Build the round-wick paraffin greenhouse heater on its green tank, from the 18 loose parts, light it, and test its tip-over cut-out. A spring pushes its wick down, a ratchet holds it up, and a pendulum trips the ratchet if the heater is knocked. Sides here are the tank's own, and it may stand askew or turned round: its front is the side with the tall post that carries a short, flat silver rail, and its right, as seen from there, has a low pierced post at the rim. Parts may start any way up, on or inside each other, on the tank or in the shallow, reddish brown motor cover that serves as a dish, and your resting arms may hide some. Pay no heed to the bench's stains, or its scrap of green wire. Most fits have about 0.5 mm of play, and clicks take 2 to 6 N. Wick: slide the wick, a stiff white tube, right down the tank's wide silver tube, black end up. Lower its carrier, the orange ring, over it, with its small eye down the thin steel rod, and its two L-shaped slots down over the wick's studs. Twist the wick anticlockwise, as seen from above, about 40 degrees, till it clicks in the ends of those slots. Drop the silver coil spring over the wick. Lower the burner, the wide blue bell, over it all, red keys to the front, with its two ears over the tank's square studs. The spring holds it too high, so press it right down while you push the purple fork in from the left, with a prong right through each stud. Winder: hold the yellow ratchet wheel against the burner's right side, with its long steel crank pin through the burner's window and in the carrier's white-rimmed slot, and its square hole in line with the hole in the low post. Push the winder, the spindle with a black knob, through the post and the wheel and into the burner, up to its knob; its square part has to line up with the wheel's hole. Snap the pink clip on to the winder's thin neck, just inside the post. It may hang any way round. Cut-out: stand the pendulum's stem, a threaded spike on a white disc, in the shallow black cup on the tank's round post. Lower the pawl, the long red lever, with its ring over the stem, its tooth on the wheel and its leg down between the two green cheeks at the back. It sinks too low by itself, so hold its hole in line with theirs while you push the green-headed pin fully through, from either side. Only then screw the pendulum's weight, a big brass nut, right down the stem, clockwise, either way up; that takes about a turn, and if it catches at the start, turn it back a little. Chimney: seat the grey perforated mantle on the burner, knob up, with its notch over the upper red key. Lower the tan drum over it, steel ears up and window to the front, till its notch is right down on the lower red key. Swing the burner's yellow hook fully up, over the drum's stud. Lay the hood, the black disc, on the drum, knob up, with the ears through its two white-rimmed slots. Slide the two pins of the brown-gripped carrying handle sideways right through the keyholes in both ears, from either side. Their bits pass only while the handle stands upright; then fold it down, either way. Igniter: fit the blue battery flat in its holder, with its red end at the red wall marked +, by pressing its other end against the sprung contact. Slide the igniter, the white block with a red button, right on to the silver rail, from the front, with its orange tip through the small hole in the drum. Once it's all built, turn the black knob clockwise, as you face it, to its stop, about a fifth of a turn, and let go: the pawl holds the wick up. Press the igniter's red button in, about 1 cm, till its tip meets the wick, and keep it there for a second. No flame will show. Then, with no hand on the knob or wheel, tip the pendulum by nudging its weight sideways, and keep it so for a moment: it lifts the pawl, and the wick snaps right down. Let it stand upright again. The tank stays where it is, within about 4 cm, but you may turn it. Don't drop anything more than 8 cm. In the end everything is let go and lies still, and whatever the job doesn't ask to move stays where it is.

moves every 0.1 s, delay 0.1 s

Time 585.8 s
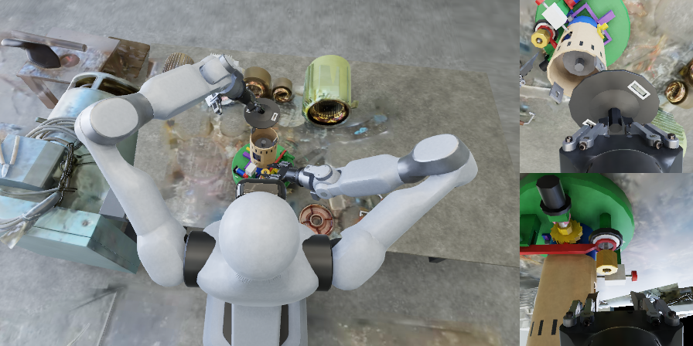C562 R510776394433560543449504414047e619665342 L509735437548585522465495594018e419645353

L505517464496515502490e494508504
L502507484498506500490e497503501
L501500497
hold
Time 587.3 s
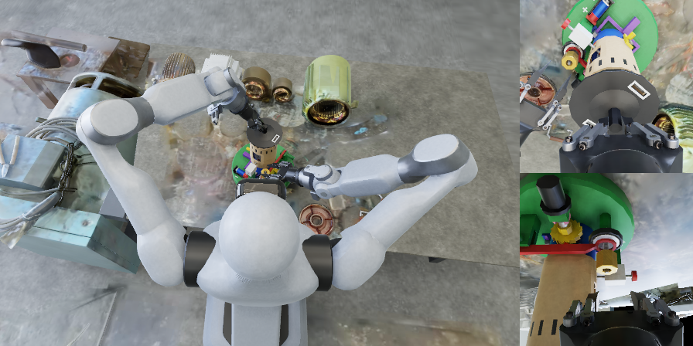C562 R510776394433560543449504414047e619665342 L511743425549587509482499598018e418648355

L500503500
L500506500
L500506500
L500507500
L500508500
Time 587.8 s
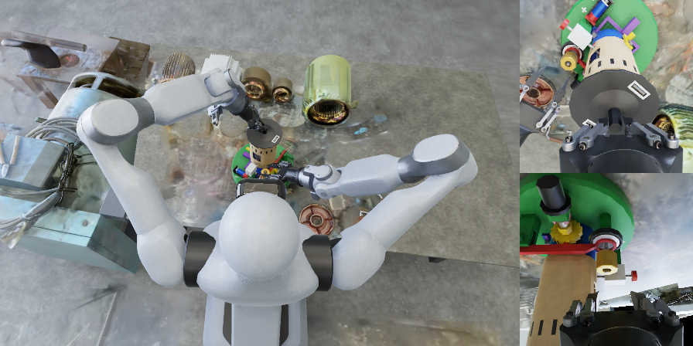C562 R510776394433560543449504414047e619665342 L511745426549587510482499598018e419648356

L500510499
L500510499e505499502
L500509499e505499502
L500508500
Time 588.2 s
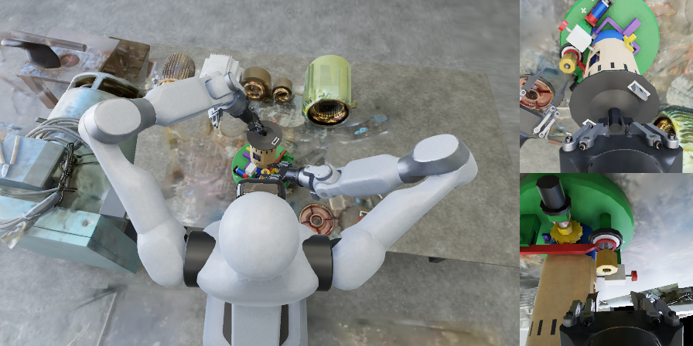C562 R510776394433560543449504414047e619665342 L511749426549587510482499598018e419649356

L500505500
L500506499
L500507500
L499509499
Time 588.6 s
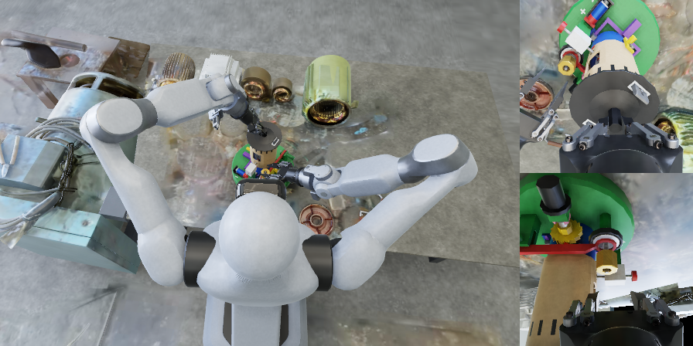C562 R510776394433560543449504414047e619665342 L511750426549587510482499598018e420649357

L498508499
L499505499
L499504499
L500500500
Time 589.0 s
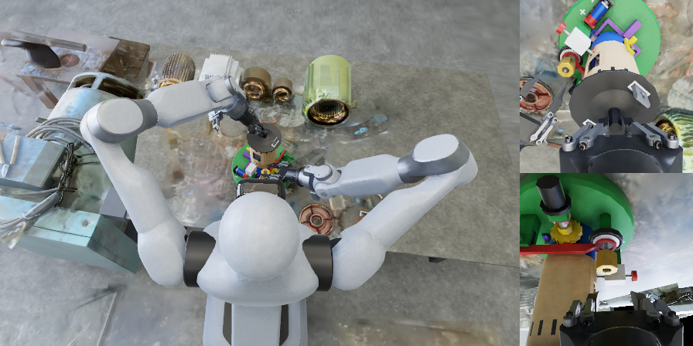C562 R510776394433560543449504414047e619665342 L511752426549587510482499598018e420650357

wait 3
L500501500500500500521
L500500500500500500521
L500500500500500500517
hold
hold
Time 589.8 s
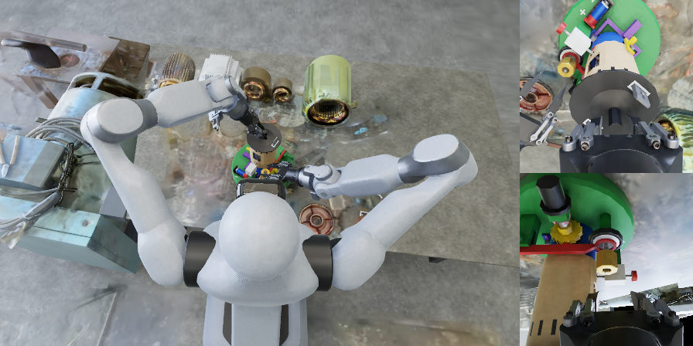C562 R510776394433560543449504414047e619665342 L511752426549587510482499598037e419649357

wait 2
L490483498
L480466496
L485473500
L496492500
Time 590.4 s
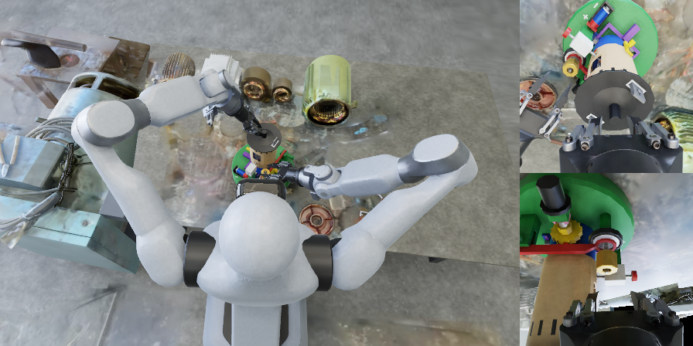C562 R510776394433560543449504414047e619665342 L507742425549586510482498598037e416647353

L499502498
hold
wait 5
R498500499e500501501
R492499496499499502500e501506502
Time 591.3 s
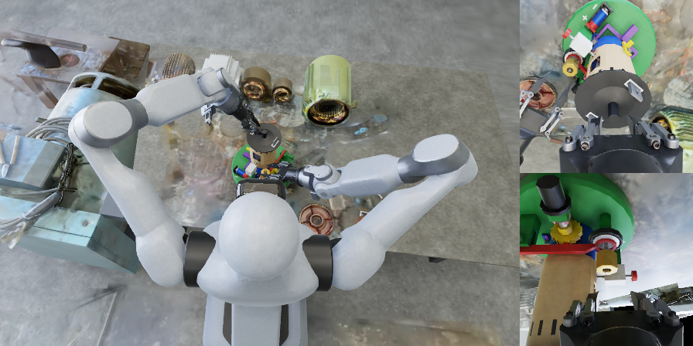C562 R509776394433560543449504414047e620666343 L506743425549587510482499598037e416646352

R484499492498498504500e503512504
R478498488497497506500e505518506
R472496485497496509500e506524506
R468494483496495510500e507529507
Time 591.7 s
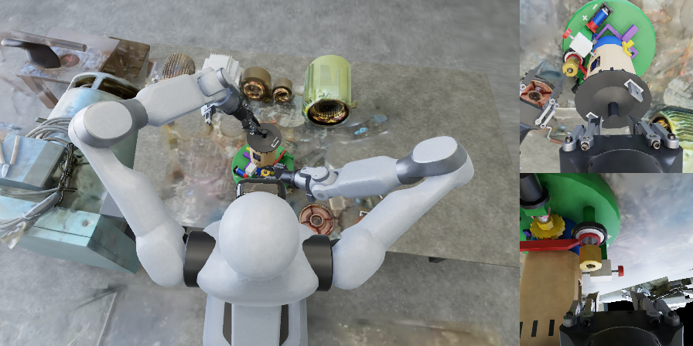C562 R502775390427556539452498412047e621671344 L506743425549587510482499598037e416646352

R466491482496495512500e508534505
R465486483496496513500e510538503
R467483484495497514500e510541500
R469478486496497516500e511543497
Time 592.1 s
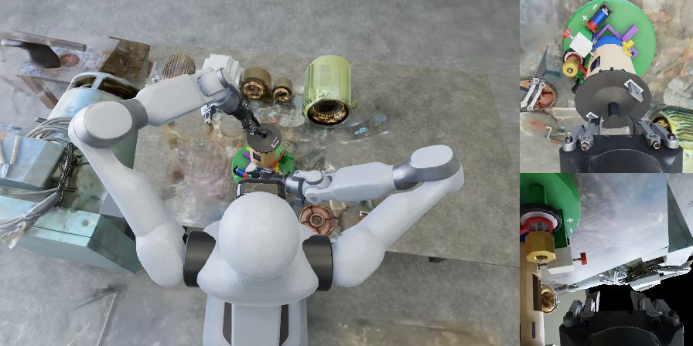C562 R486769381414542530460483410047e625687345 L506743425549587510482499598037e416646352

R475477490496498516500e511545493
R481475494496500516500e512546488
R487474499497501515500e512546483
R494475503497502515500e511544478
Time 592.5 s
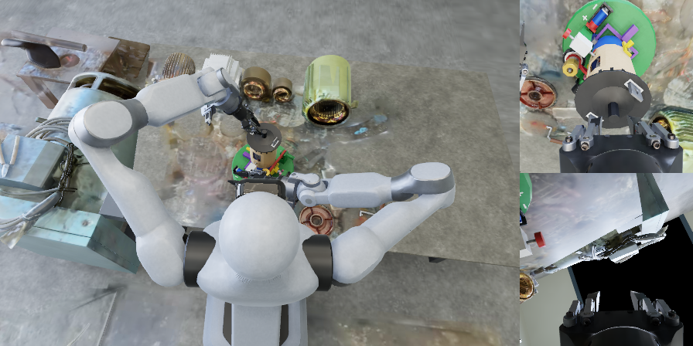C562 R478759378407525527467472410047e629703341 L506743425549587510482499598037e416646352

R502476509497504514500e511541474
R510480512498505513500e511537470
R517483514499506511500e510533466
R523488516499507509500e510528464
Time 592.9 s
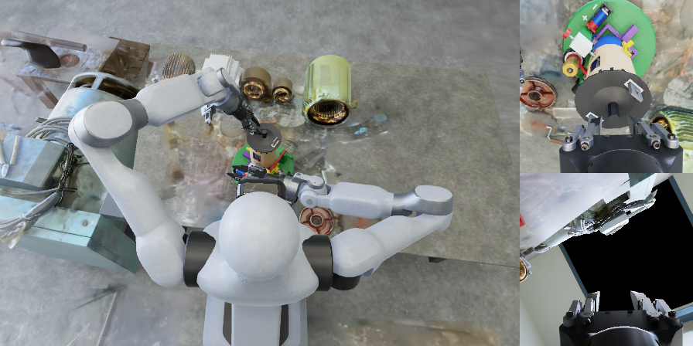C562 R481748382405505532468462413047e634720328 L506743425549587510482499598037e416646352

R527492516500507508500e509523463
R531497516500507506500e508518462
R534501515500507504500e508512462
R535504513501507502500e507507464
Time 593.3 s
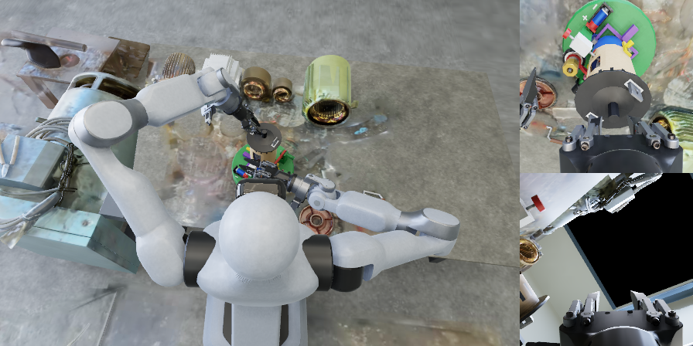C562 R491746387408497540465459416047e637728315 L506743425549587510482499598037e416646352

R535507510501506500500e507503465
R534508507500505499500e506499468
R532509506500505498500e505496471
R529509504501504498500e505495475
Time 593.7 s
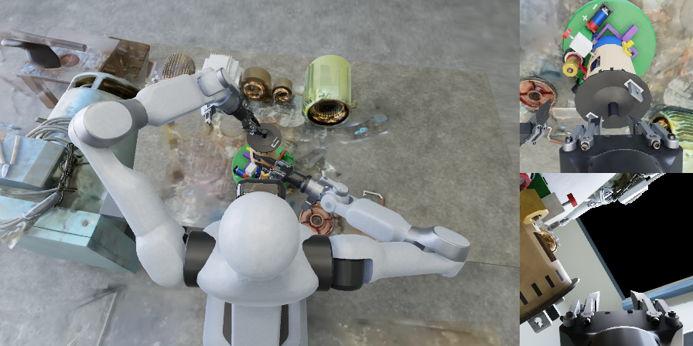C562 R504748390412497547458460418047e640729301 L506743425549587510482499598037e416646352

R526509501501503497500e504493478
R524509500501503497500e504492481
R520508499500502497500e503492485
R516508499e502493488
